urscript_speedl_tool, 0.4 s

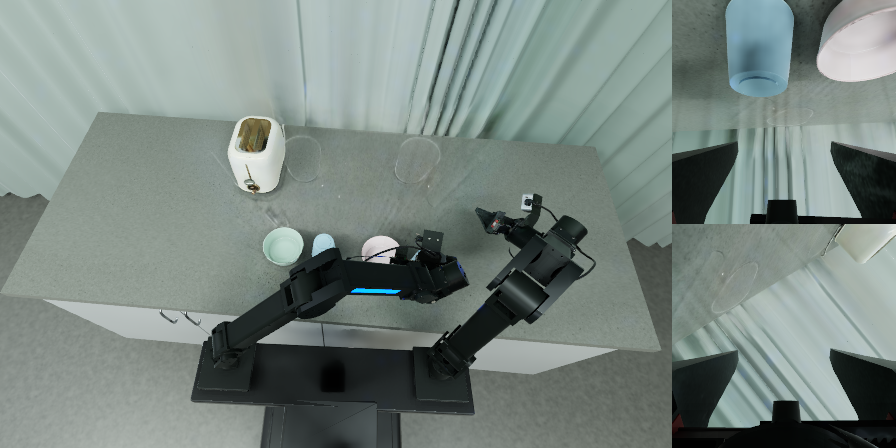R 398 838 499, -51 33 79, -75 -63 -22, 83. L 237 919 429, 14 58 80, -98 -2 19, 81. Camera 1072, 0 87 49, 100 0 0

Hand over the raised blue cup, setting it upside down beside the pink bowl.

halt
